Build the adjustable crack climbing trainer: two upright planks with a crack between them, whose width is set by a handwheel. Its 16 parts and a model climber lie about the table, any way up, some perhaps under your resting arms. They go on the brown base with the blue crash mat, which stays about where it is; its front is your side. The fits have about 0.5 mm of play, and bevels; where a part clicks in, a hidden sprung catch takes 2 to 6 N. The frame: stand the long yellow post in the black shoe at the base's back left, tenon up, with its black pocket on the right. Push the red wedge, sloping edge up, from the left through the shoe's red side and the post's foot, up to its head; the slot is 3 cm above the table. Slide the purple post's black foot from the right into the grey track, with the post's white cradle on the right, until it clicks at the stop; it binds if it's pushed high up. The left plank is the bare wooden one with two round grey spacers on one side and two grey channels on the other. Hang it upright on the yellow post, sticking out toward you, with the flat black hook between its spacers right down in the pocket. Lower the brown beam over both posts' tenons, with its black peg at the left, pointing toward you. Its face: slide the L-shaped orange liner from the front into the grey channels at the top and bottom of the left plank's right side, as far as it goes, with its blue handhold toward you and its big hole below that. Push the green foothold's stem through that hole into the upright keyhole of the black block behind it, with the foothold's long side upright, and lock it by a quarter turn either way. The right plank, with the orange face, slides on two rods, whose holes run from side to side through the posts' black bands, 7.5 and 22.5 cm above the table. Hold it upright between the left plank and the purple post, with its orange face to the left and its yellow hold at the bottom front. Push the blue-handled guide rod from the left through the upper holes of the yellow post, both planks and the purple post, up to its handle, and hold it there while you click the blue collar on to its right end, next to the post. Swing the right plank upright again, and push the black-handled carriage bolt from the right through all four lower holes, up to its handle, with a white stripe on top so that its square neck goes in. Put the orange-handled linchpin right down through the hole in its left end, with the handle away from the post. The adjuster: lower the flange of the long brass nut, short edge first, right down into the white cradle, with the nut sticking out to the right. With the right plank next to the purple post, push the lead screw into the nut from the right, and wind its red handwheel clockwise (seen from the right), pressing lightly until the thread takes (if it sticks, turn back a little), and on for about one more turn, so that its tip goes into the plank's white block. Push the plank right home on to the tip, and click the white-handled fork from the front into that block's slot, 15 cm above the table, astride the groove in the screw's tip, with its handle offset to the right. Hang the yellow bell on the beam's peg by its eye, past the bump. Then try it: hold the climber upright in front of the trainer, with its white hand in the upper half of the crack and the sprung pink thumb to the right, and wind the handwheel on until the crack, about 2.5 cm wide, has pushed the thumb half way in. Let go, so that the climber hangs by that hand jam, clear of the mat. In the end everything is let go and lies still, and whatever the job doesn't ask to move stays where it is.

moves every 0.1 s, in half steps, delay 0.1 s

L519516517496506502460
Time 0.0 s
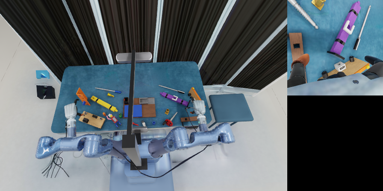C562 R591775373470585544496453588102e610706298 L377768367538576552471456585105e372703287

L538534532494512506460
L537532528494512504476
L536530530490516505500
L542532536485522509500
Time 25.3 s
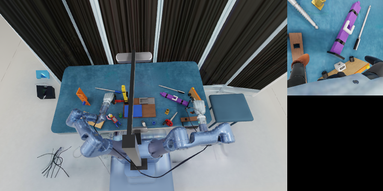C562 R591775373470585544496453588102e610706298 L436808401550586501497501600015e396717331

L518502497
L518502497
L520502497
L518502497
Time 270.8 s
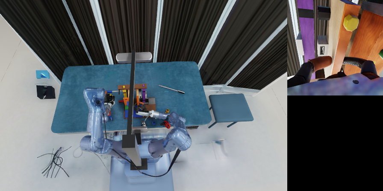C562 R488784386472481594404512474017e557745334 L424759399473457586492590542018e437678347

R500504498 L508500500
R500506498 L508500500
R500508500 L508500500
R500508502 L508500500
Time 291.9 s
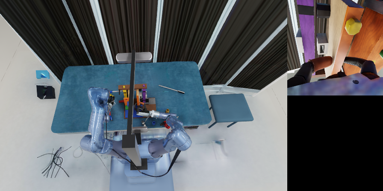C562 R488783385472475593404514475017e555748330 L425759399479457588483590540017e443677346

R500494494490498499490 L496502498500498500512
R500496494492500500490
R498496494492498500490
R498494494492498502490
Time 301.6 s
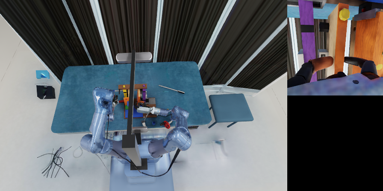C562 R489787390469518593405500468018e561736341 L431760401477456587483590541015e449678345

R499508510494500500490 L516504499
R499508510 L516504499
R498504504 L516504499
L516504499
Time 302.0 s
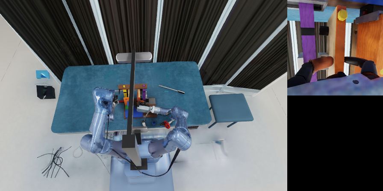C562 R489788392469521593405500468018e561736341 L431760401477456587483590541015e449678345

L516504499
L516504499
L516504499
L516504499
L516504499
L516504499
R500500498498500500526 L510504499
R500500498498500500526 L502504498
R500500500500500498518 L504504498
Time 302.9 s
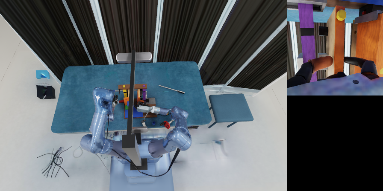C562 R488788391468522592405498468031e561736341 L432760401479456587484590541015e449678345

R504500504502502498505 L496502498
R503494488 L492502498
R503488474 L492502498
R503490482 L492502498
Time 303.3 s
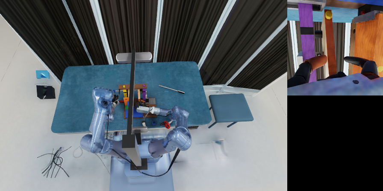C562 R488787388469521593405499469032e562734342 L432760401480456588485590541015e449678345

R503492486 L492502496
R501490482 L492502498
R501490482 L494502498
R503492486 L494502498
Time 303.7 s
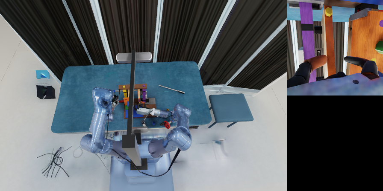C562 R489785385469521593405499469032e565731343 L432760401480456588485590541015e448678345

R503494488 L494502498
R503496488 L494502498
R503496488 L496500500
R503496486
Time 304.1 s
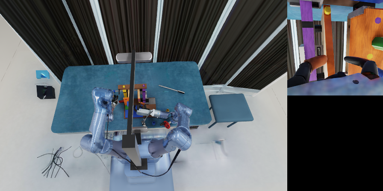C562 R489783382469521593405499469032e566729344 L432760401479457588485590541015e448678345

R503498490
R502500496
hold
hold
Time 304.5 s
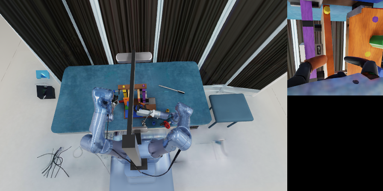C562 R489783381469521593405499469032e567728344 L432760401479457588485590541015e448678345

hold
L500500500500500500518
L500500500502500500518
L500500500502500500513
L506500500500502500505
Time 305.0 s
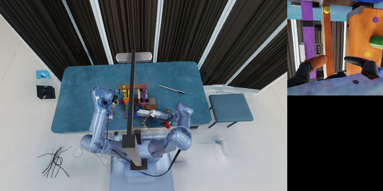C562 R489783381469521593405499469032e567728344 L430760401479456587484590541020e448678346

L506500502500502498505
L506498502
L500500500500510504500
L498500500498518506500
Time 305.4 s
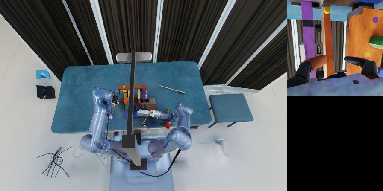C562 R489783381469521593405499469032e567728344 L432760401482456588485590541021e447678346

L490502497496518508500
L492502498495518510500
L494500498498512506500
L496500500
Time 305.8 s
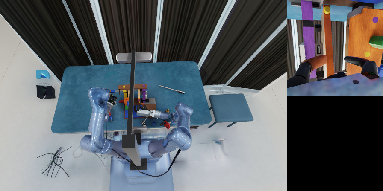C562 R489783381469521593405499469032e567728344 L430761400495458591485590541021e443678346

hold
hold
hold
L500500500500500500476
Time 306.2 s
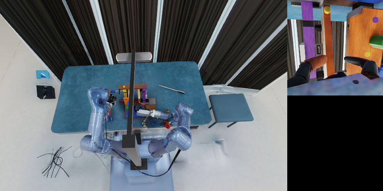C562 R489783381469521593405499469032e567728344 L430761401495458591485590541021e443678346

L500500500500500500476
L500500500500500500490
L500500498500500500490
L500502498500500500490
L500502500
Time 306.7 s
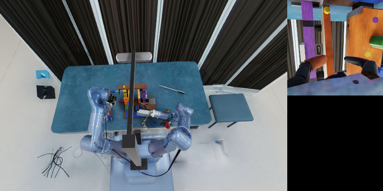C562 R489783381469521593405499469032e567728344 L430760401495458591485590541015e443678346

L500502500
L502502498
L506502498
L508502498
L512502499
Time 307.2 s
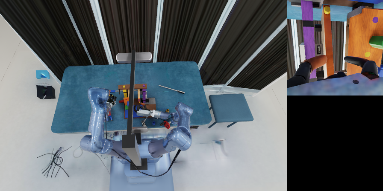C562 R489783381469521593405499469032e567728344 L430760401494457590485590541015e443678346

L516502499
L518502499
L520502499
L520502499
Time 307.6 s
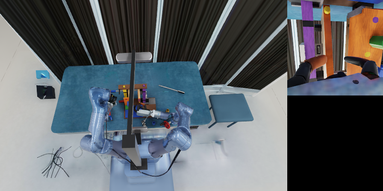C562 R489783381469521593405499469032e567728344 L431760401493457590484590541015e445678346

L522502499
L522502499
L522502501
L524502501
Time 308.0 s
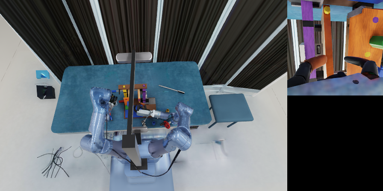C562 R489783381469521593405499469032e567728344 L432760401493458590484590541015e446678346

L526502499
L524502499
L528502500
L534502502
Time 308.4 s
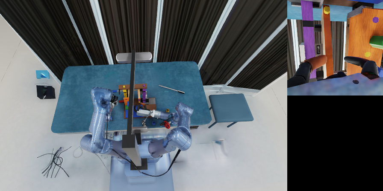C562 R489783381469521593405499469032e567728344 L433760401492458590483590541015e447677346

L500500500500500500490
hold
hold
hold
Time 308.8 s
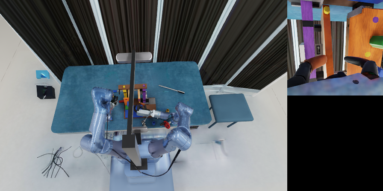C562 R489783381469521593405499469032e567728344 L433760401492458590483590541015e448678346

hold
L502500502
L502502504
L502502504500502498490
L504502504
L504502504
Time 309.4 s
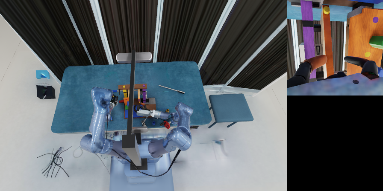C562 R489783381469521593405499469032e567728344 L433761401493458590484590541015e447678346

L506502504
L508502502
L512502501
L512502501
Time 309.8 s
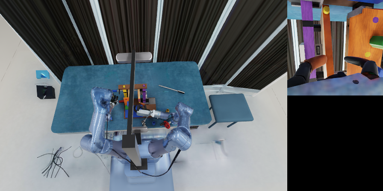C562 R489783381469521593405499469032e567728344 L433760402492457590483590541015e447678346

L514502501
L510502501
L510502501
L510502501
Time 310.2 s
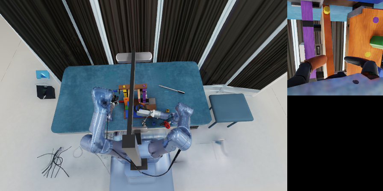C562 R489783381469521593405499469032e567728344 L434761402492457590484590541015e448677345

L510502501
L508502500
L508502500
L506502500
L506502500
L510502501496504500490
L512502501494504500490
L514500501502504500490
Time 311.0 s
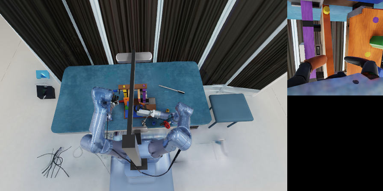C562 R489783381469521593405499469032e567728344 L434761402492459591484590539015e448677345

L516500501510504501490
L516500501502502498490
L520500501490502497490
L522498501494504498490
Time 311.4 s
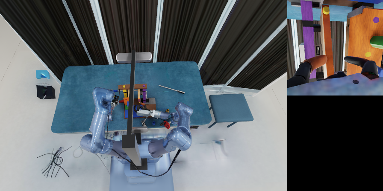C562 R489783381469521593405499469033e567728344 L435761402492459591483590539015e449678345

L526498501504504498490
L526498501506504500490
L526498501
L526498501
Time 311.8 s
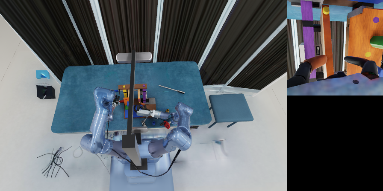C562 R489783381469521593405499469033e567728344 L438761402492458590483590541015e451677345

L522498503
L526498503
L526498503
L526498501
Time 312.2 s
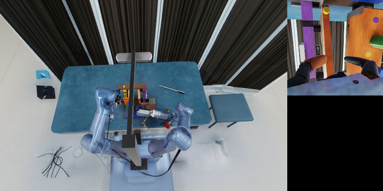C562 R489783381469521593405499469033e567728344 L440761402492458590483590541015e453677344

L526498501
L526500503
L524500503
L526500503
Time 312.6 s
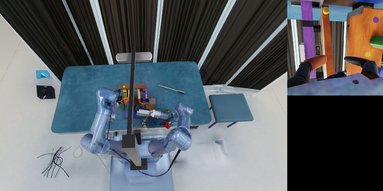C562 R489783381469521593405499469033e567728344 L441761402492457590483590541015e455677343

L528500502
L524500501
L524500501
L528500502
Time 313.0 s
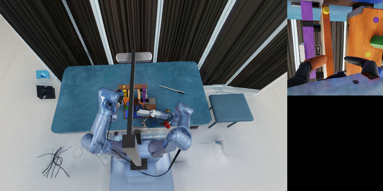C562 R489783381469521593405499469033e567728344 L444760402492457590483590541014e457677343

L528500502
L524500501
L526500501
L522500501
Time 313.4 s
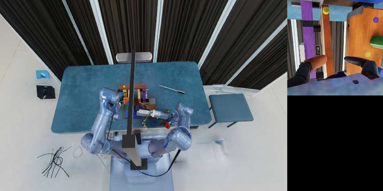C562 R489783381469521593405499469033e567728344 L446760402492457590483590541014e459676342

L518500501
L516500501
L516500501
L516500501
L514500501
L514500501
L514500501
R515510483489498489509 L514500501
R532518468479494479509 L514500501
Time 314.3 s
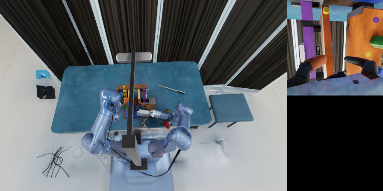C562 R490784380469525592405501468035e568725345 L446760402492457590483590541014e459676342

R536518466478492471507 L514500501
R532516470478492469500 L514500501
R528514471476494469500 L514500501
R529512476478494469500 L514500501
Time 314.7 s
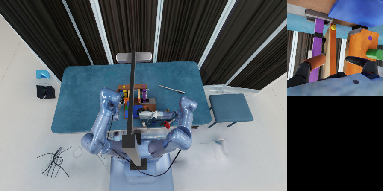C562 R497787372472547584409514462037e569710349 L446760402492457590483590541014e459676342

R529512474478494471500 L514500501
R529514474478492471500 L514500501
R530514470476492471500 L514500501
R532514470478492471500 L514500501
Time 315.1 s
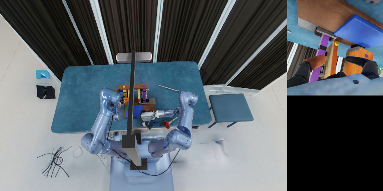C562 R503790366481566572414525455037e565696352 L446760402492457590483590541014e459676342

R534516468476490471500 L514500501
R534516468475490473500 L514500501
R532514466475488475500 L514500501
R534516466473488475500 L514500501
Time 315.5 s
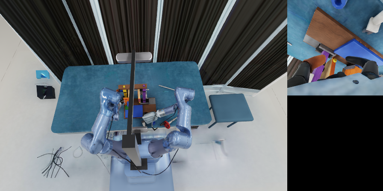C562 R510794359492582556423530444037e557687353 L446760402492457590483590541014e459676342

R532516470473488477500 L514500501
R528518465473488478500 L514500501
R524520469473488480500 L514500501
R519520475477488483500 L514500501
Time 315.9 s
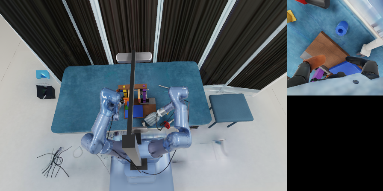C562 R516797353504593538431530434037e549686353 L446760402492457590483590541014e459676342

R513516481483490487500 L514500501
R509516486486492491500 L514500501
R504518492490494493500 L514500501
R504516494492496496500 L514500501
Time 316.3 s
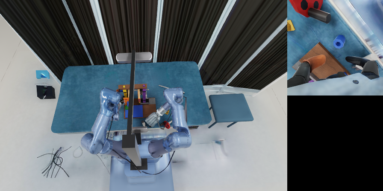C562 R518801351509595529437528428037e544690354 L446760402492457590483590541014e459676342

R504514492492498496500 L514500501
R504514494492498494500 L514500501
R504514494492496496500 L514500501
R504512494494496496500 L514500501
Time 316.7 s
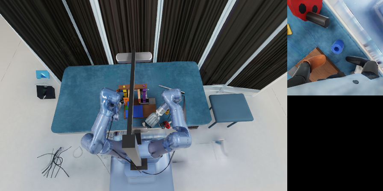C562 R519803350512596524439526425037e542694354 L446760402492457590483590541014e459676342

R502508494496498498500 L514500501
R500504496 L514500501
L514500501
L514500501
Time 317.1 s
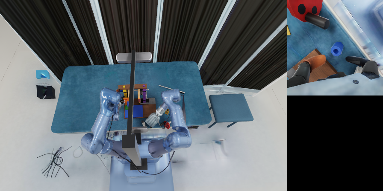C562 R520804350513596523440526425038e541695355 L446760402492457590483590541014e459676342

L514500501
L514500501
L514500501
L514500501
L514500501
R502516502 L514500501
R502532504 L514500501
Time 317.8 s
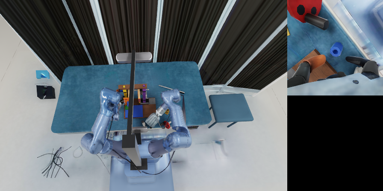C562 R520806350513597523440526424038e542697355 L446760402492457590483590541014e459676342

R502536502 L514500501
R500530502 L514500501
R500522502 L514500501
R498518502 L514500501
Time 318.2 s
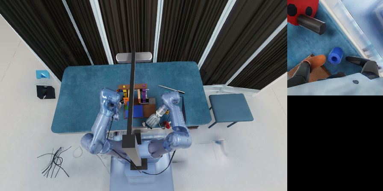C562 R521812350513596523440526424038e542703355 L446760402492457590483590541014e459676342

R498510502498500500460 L514500501
R496502500498500500460 L514500501
R498500500500500500482 L514500501
R500500498500500500482 L514500501
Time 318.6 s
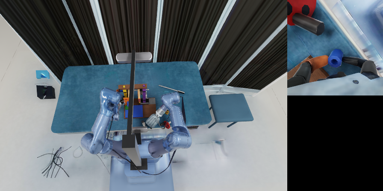C562 R520813350513597522440525424024e543705354 L446760402492457590483590541014e459676342

R500500500500500500482 L514500501
R500492500 L514500501
R500484500 L514500501
R500470502 L514500501
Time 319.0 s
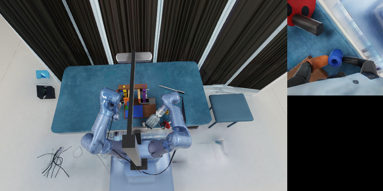C562 R520812350513597522440525424024e542703355 L446760402492457590483590541014e459676342

R500460502 L514500501
R500472504 L514500501
R500490502 L514500501
L514500501
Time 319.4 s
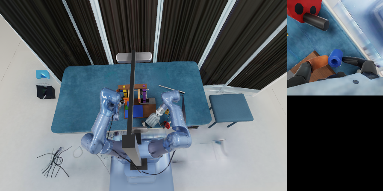C562 R520807350513597522440525424024e542699355 L446760402492457590483590541014e459676342

L514500501
L514500501
L514500501
L514500501
L514500501
R500486504494510504490 L514500501
R500472508486520507490 L514500501
R499468514481526513490 L514500501
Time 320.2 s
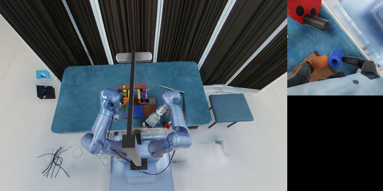C562 R520804351513598516435521427024e545699355 L446760402492457590483590541014e459676342

R499470516479528515490 L514500501
R499474516479530515490 L514500501
R497476516479530515490 L514500501
R497478516479530515490 L514500501
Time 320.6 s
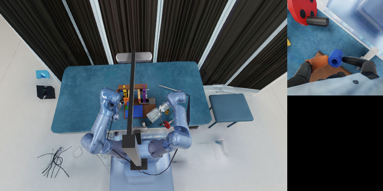C562 R521799354506600499419504441024e553704354 L446760402492457590483590541014e459676342

R495478516479528515490 L514500501
R497480516479528515490 L514500501
R497480516479530515490 L514500501
R497482516479530513490 L514500501
